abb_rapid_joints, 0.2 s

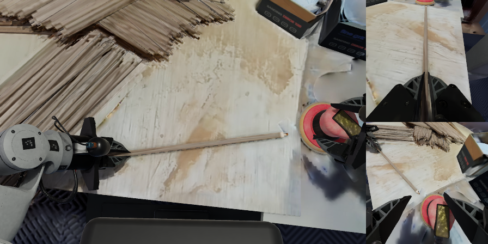R joints -137 -45 129 -123 9 28 68, 272 -286 116, 35 50 -79, 82 -58 0, 80. L joints 124 -58 -94 -121 18 13 -71, 210 126 11, 10 -64 -77, -99 -15 0, 11. Camera 110 -3 815, 21 1 -98, 3 -100 0
T_ROB_R: MoveAbsJ [-136.9,-44.8,128.6,-123.5,9.1,28.2,67.6], vmax, fine, tool0;
T_ROB_R: g_MoveTo 80.0;
T_ROB_L: MoveAbsJ [123.9,-58.0,-93.7,-120.6,17.9,12.8,-71.3], vmax, fine, tool0;
T_ROB_L: g_MoveTo 10.8;

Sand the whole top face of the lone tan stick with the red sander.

T_ROB_R: MoveAbsJ [-140.3,-53.2,133.5,-127.3,8.3,34.7,63.4], vmax, fine, tool0;
T_ROB_R: g_MoveTo 82.1;
T_ROB_L: MoveAbsJ [123.9,-58.2,-93.7,-120.6,17.8,13.0,-71.3], vmax, fine, tool0;
T_ROB_L: g_MoveTo 0.0;
